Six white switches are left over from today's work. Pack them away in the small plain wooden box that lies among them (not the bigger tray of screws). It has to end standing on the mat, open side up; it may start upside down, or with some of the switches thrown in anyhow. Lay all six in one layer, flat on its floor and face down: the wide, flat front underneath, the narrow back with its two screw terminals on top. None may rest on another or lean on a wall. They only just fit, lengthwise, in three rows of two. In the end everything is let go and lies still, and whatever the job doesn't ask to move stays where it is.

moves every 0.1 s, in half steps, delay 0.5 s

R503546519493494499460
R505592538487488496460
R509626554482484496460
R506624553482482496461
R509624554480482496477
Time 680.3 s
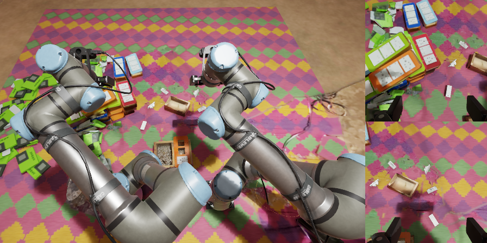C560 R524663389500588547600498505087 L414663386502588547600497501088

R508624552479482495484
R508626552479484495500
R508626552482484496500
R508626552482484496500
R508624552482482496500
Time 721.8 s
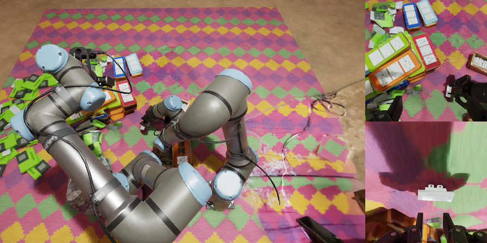C560 R439751394439578510486502401030 L414663386502588547600497501087

R500506500500500500540
R500514500500500500540
R500524500500500500540
R502526499500500500527
R502534499500500500513
R502540499
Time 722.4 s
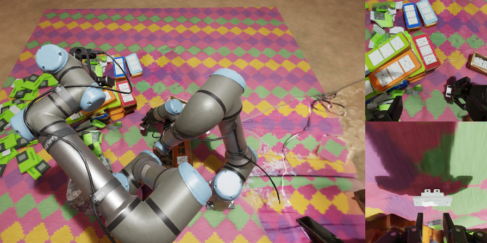C560 R438754393437577512480499402031 L414663386502588547600497501087

R502530499
R502514499
hold
hold
R500502500499500498460
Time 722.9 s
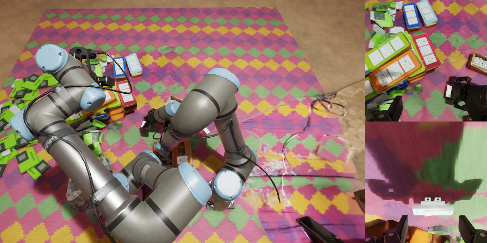C560 R438759393437576512480499402071 L414663386502588547600497501087

R500500500499500498460
R500500500500500500460
R498496501501500502460
R502470508504490485460
R509446513506480468460
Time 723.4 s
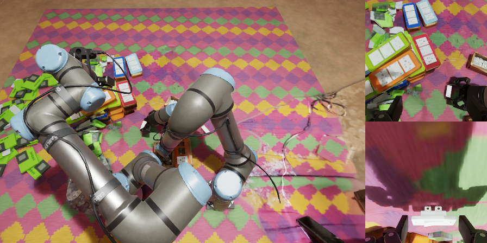C560 R439762393437577512480499402071 L414663386502588547600497501087

R525444559510470457490
R539470595511468454490
R552494626510466453490
R553494623511468454490
R554500625509468455490
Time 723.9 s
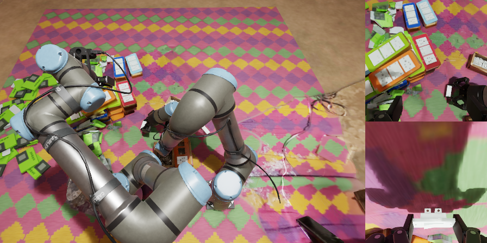C560 R439760393441580510483500401057 L414663386502588547600497501087

R554502625509470455490
R555502627508468453490
R555502627509468455490
R553504623508468453490
R553504623509470455490
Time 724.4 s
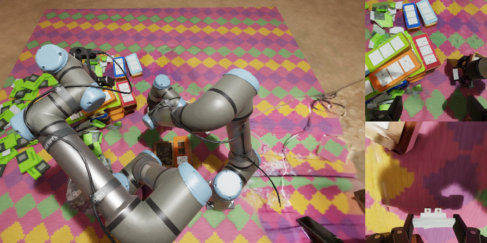C560 R449754416472596506511510401057 L414663386502588547600497501087

R540526589509470455490
R530548559508470458490
R512552523504480469490
R504540512503488483490
R498520501502496495490
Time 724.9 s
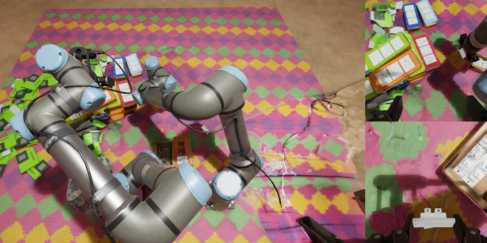C560 R461755444506599510538507408057 L414663386502588547600497501087

R497510499
hold
hold
hold
R499502498500500500514
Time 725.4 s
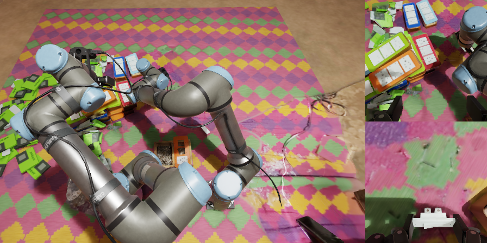C560 R466763455528594517554500416057 L414663386502588547600497501087

R499500498500500500514
R499488498485500523514
R496474497470500547511
R496476502458500564500
R495488503458500564500
R499502503458502564500
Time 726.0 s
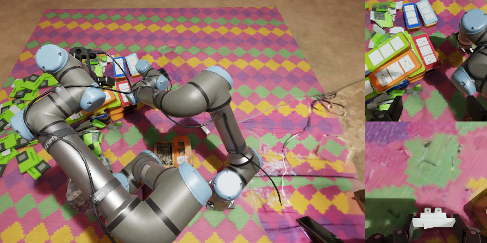C560 R466763455528594518555500416058 L414663386502588547600497501087

R500508500458502564500
R500508500460502563500
R498508501460500563500
R501506502460500563500
R502506504458500564500
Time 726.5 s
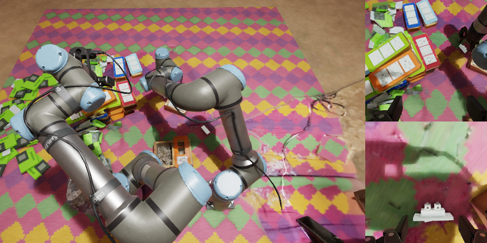C560 R465761454491599492555499416071 L414663386502588547600497501087

R502504504473502540500
R501500502488502517500
hold
R500496500
R501494502
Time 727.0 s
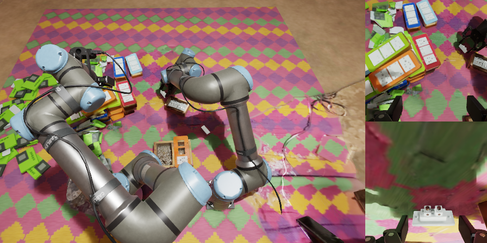C560 R465763454445575463555499416071 L414663386502588547600497501087

R501494502
R501494502
hold
hold
hold
hold
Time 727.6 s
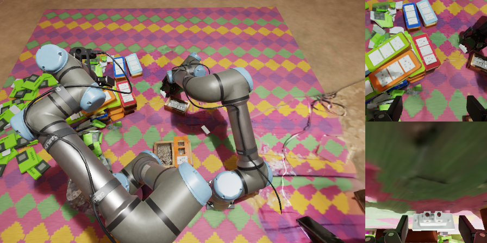C560 R465764454436564457554498416071 L414663386502588547600497501087

R500500500501500502460
R500500500501500502460
R500500500500500500460
R500500500500500500460
R500488500515500477460
R500476500530498453460
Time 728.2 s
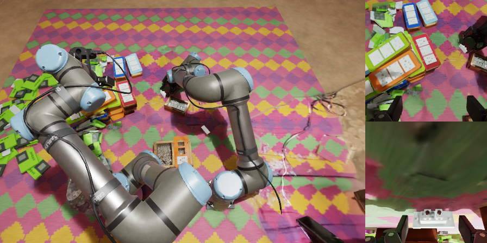C560 R465763454436564457554498416070 L414663386502588547600497501087

R500478500542500436490
R500490500540500437490
R499500498541500439490
R497502499540498437490
R497502499541498439490
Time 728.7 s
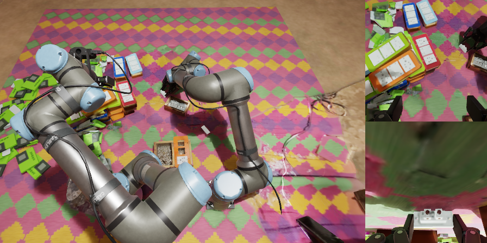C560 R465762454441571461554499416056 L414663386502588547600497501087

R498502501541500439490
R499500498541500439490
R499500498540500437490
R501506497540500437490
R502512499540500437490
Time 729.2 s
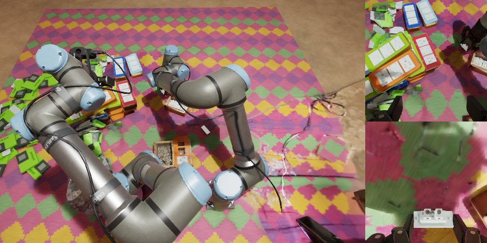C560 R466760454485598489555499416056 L414663386502588547600497501087

R502526499530500453490
R502528499518498469490
R500522500507500487490
R501514497502500495490
R499506498
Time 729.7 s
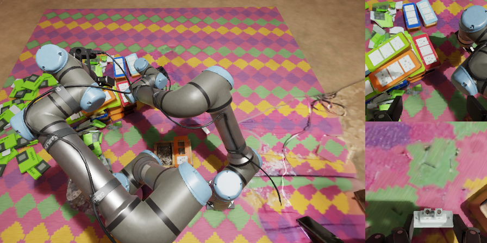C560 R466760455534592522554500416056 L414663386502588547600497501087

R499506498
R499504498
R499504498
R500504500
hold
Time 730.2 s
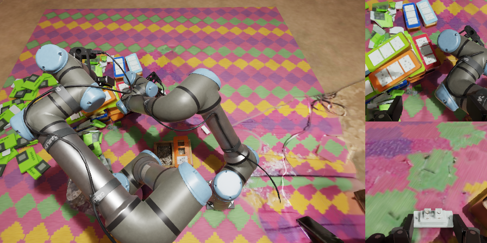C560 R466763455550581532554500416056 L414663386502588547600497501087

hold
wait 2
R500500500500500500515
R500500500500500500515
R500498500488500520515
R499496498473500540511
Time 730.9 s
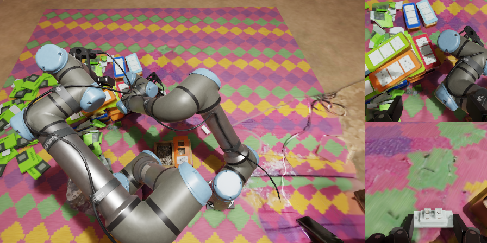C560 R466764455550581532554500416056 L414663386502588547600497501087

R502490499464500554500
R500486500465500556500
R500486500465500556500
R499484503465500556500
R499486503478500536500
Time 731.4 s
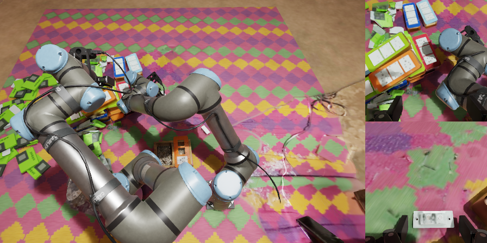C560 R466764454548582530554499416071 L414663386502588547600497501087

R499490503492500515500
hold
hold
hold
hold
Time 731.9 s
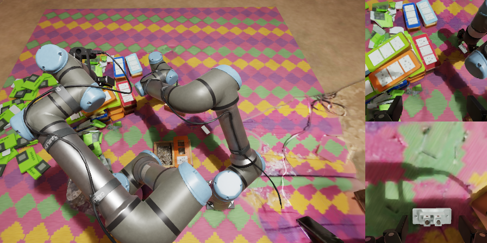C560 R466763454507600503555499416071 L414663386502588547600497501087

R503498501500500500460
R505498502500498500460
R505496502500498500460
R503496501500498500460
R503496501500500500462
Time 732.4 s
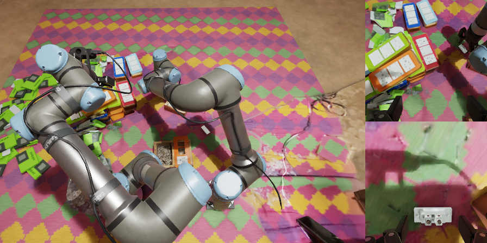C560 R466762454500600499555499416071 L414663386502588547600497501087

R501496502500500500469
R503462501500496500476
R503434501500492500476
R521414478500480500476
R537420459500472500490
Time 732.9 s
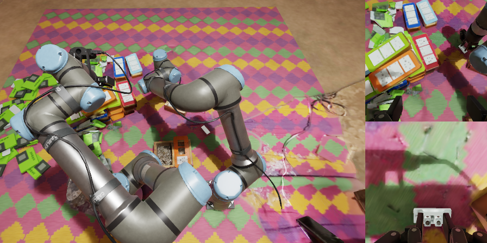C560 R466762454500600499556499417027 L414663386502588547600497501087

R568450421500462500490
R585478401500458500490
R594496388501454502490
R593496391501454502490
R585508401501452502490
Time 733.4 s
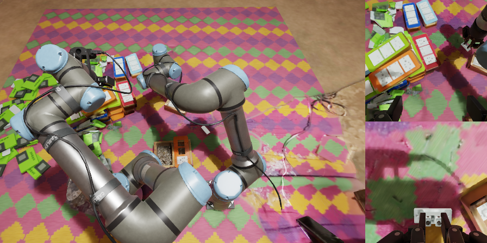C560 R468751452501600499562499422024 L414663386502588547600497501087

R577518412500448500490
R544516449500466500490
R519504479500484500490
hold
hold
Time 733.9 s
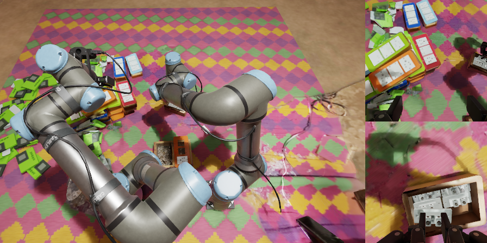C560 R485747432500600499583499444024 L414663386502588547600497501087

hold
hold
R500518500
R500538500498500501490
R501550497
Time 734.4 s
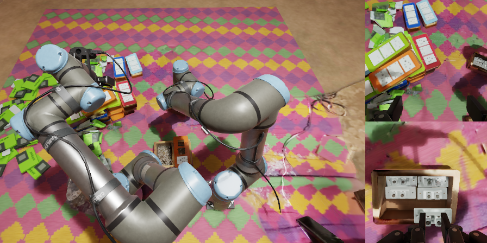C560 R494749420500600499594499465024 L414663386502588547600497501087

R500546496496500502490
R501534493
R504526494
R504518496
R503518496
R501512497
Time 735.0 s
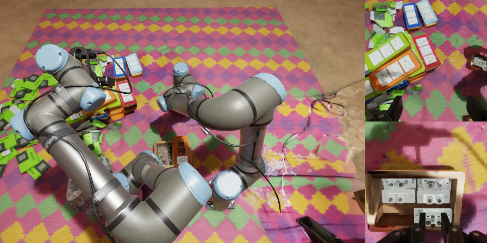C560 R494755421500600499594500465024 L414663386502588547600497501087

R501508497
hold
hold
hold
hold
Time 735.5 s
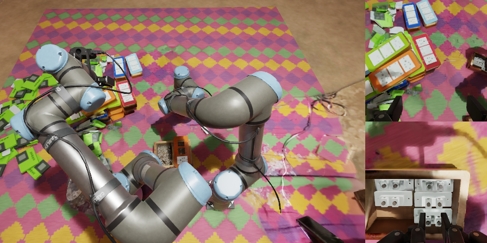C560 R494759420499600498594500465024 L414663386502588547600497501087

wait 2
R500500500500500500514
R500498500500500500507
R500488500500500500507
R500476500
R500446500492506506500
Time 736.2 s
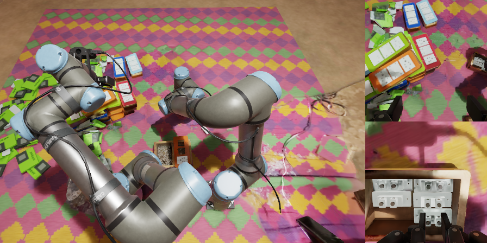C560 R495760420499600498594500465024 L414663386502588547600497501087

R499424498486512512500
R532430470473522522500
R562450442466528526500
R594474415460532531500
R597486409461530529500
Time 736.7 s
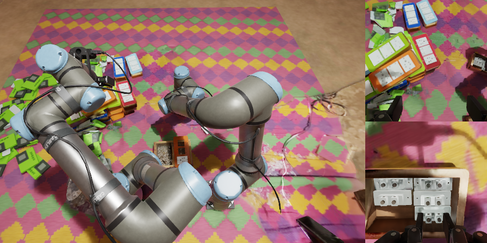C560 R495759419500600498594499465030 L414663386502588547600497501087

R603494406462530531500
R601494407461530529500
R600494409462532531500
R598496410461532529500
R572524435462530528500
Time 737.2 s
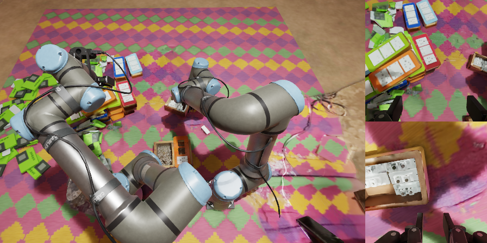C560 R504747410482596478586505449030 L414663386502588547600497501087

R546552457464528527500
R516546483478518518500
R507518492490508507500
hold
hold
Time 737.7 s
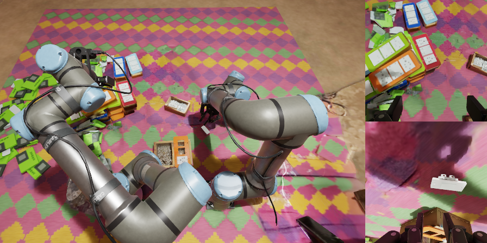C560 R528746387450575457568503426030 L414663386502588547600497501087

hold
hold
R500504504500500500540
R498512505500500500540
R496518506500502500540
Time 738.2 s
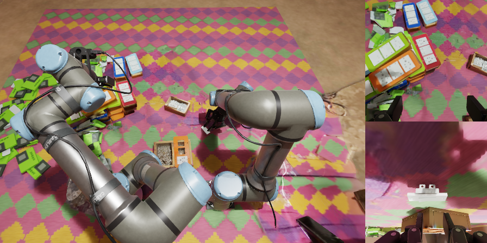C560 R532753383439564453560499420030 L414663386502588547600497501087

R496518504500502500527
R497524504500502500513
R497530504
R498532501
R497530499
R499518498
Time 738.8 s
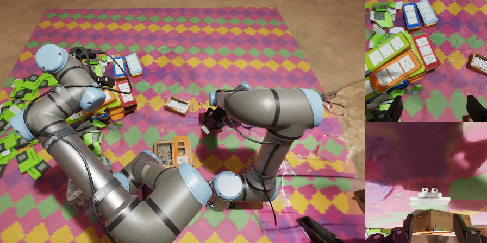C560 R532754384439564454560499420057 L414663386502588547600497501087

R499510498
hold
hold
R500500500500500500460
R500500500500500500460
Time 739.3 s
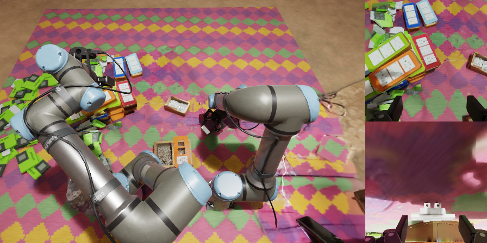C560 R531760385438564454559499419071 L414663386502588547600497501087

R500500500500500500460
R500500500500500500460
R501468502507500492460
R501436502513500482460
R497430533529498461490
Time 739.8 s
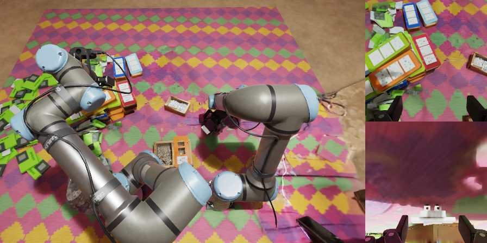C560 R531761385438564454559499419071 L414663386502588547600497501087

R494448564540498446490
R489476590548498435490
R489490595548500435490
R489506598548500435490
R489510598550500435490
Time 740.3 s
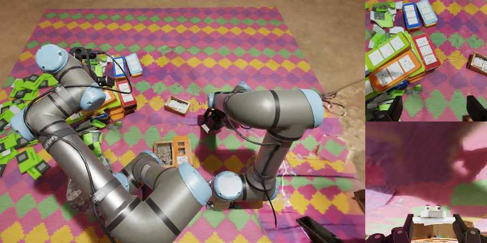C560 R531754386443571458559499419057 L414663386502588547600497501087

R492536569542500445490
R495558543534500456490
R500564513517500476490
R501550506511498486490
R503524501
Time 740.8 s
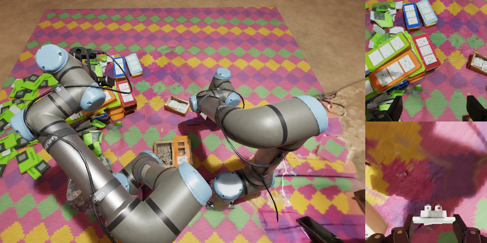C560 R529751405488599490560499420057 L414663386502588547600497501087

R500510500
hold
hold
hold
hold
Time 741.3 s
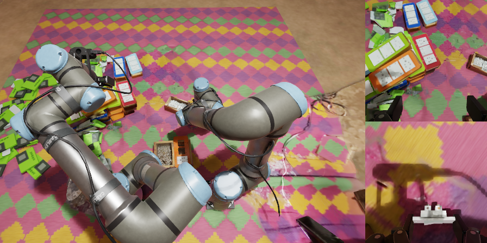C560 R529762413514599509560499420057 L414663386502588547600497501087

R500498500500500500514
R500498500500500500514
R498500501481500525514
R498502501464502549511
R500502500450502565500
R499504498452500565500
R499502498452500565500
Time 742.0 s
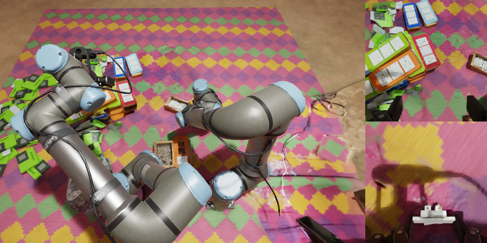C560 R529763413514599510560499420057 L414663386502588547600497501087

R500502500452502565500
R500500500450502565500
R501500502452500565500
R502500499470500542500
R502502499488500517500
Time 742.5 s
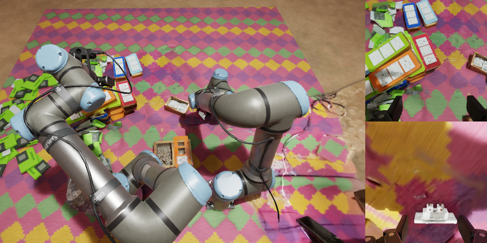C560 R528762413475595480560499420070 L414663386502588547600497501087

hold
hold
hold
hold
hold
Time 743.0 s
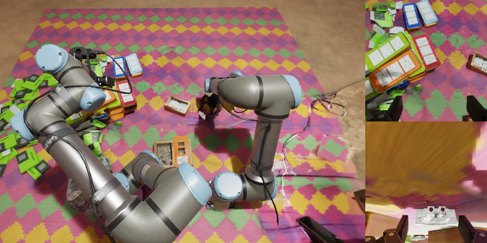C560 R528762413439564454560499420070 L414663386502588547600497501087

hold
R501498502500500500460
R501498502500500500460
R500498500500500500460
R500498500500500500460
R500468500503500496460
R500438500506500490460
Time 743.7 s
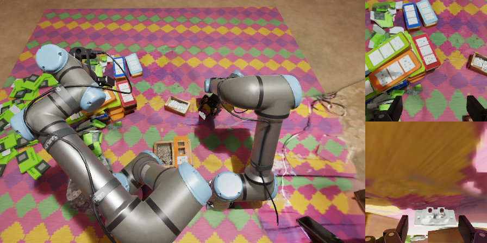C560 R528763413439564454560499420070 L414663386502588547600497501087

R500442500524500468490
R499470498538500447490
R497494499550500435490
R497500499548500435490
R499502498548500435490
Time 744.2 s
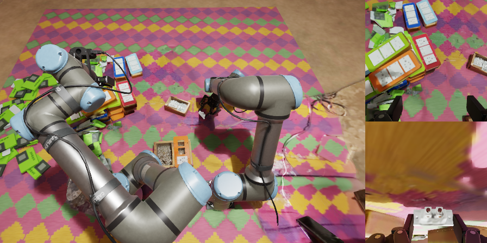C560 R528761413439564454560499420056 L414663386502588547600497501087

R500502500548500435490
R500500500550500435490
R498500501550498435490
R498500501550500435490
R498500501548500435490
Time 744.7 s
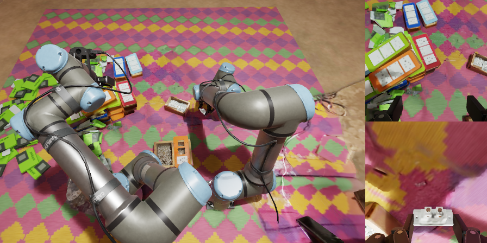C560 R528754413475595480560499420056 L414663386502588547600497501087

R500524500540500446490
R500546500532498457490
R501558497517500476490
R499548498506500490490
R499528498
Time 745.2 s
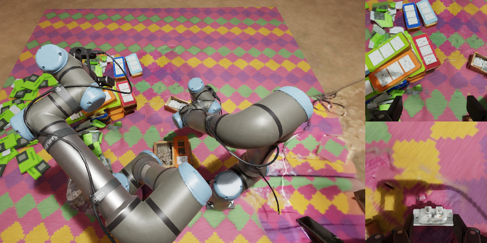C560 R528754413527594519559500420056 L414663386502588547600497501087

R499514498
hold
hold
hold
R502502499499500498515
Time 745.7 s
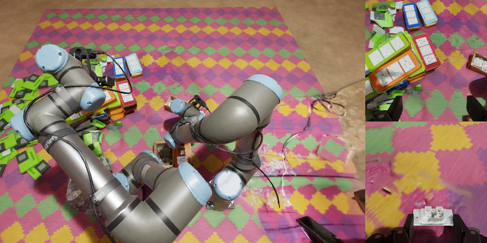C560 R528763413548580535559500420056 L414663386502588547600497501087

R500502500500500500515
R500498500485500519515
R498494501471500539511
R501488502460500554500
R499488503462500553500
R502488504462500553500
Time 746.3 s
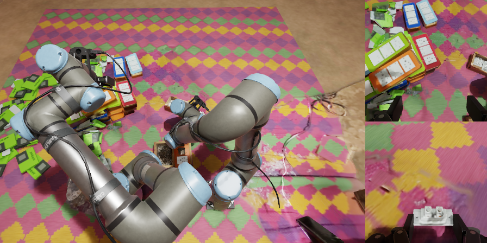C560 R529764413548580535560499420058 L414663386502588547600497501087

R501488502462500553500
R503492501475500535500
R500496500489500514500
hold
hold
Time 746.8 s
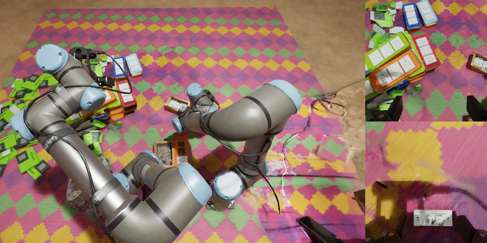C560 R528762413519597513560499420071 L414663386502588547600497501087

hold
hold
R503502501500500500460
R504502500500502500460
R504502500500502500460
